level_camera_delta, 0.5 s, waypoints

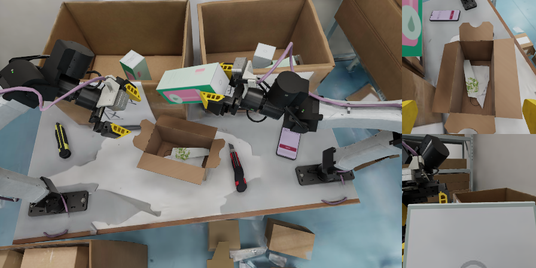R 10 481 373, -93 -12 34, 35 -2 94, 68. L -196 543 322, 76 64 -8, -19 11 -98, 90. Camera 865, -2 90 44, 100 2 0

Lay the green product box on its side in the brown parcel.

R468539454501478512489 L483484493486488500504
